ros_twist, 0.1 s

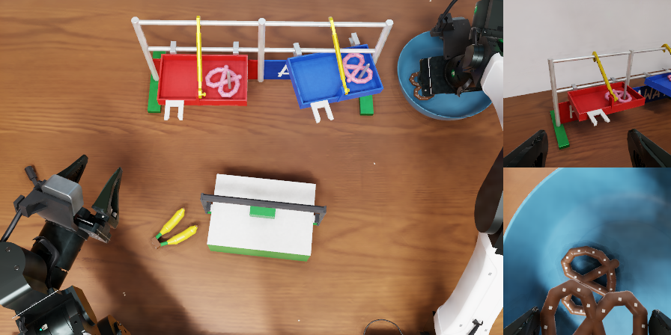R 508 -319 70, 41 5 -91, 12 -99 0, 66. L 256 255 239, 93 -36 -3, -36 -93 0, 51. Camera 28 32 901, 33 1 -94, 1 -100 -1

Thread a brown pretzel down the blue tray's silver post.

right_twist: {linear: {x: 0.014, y: 0.019, z: -0.049}, angular: {x: -0.01, y: 0.05, z: 0.04}}
right_gripper: {position: 0.063}
left_twist: {linear: {x: 0.000, y: 0.000, z: 0.000}, angular: {x: 0.00, y: 0.00, z: 0.00}}
left_gripper: {position: 0.051}
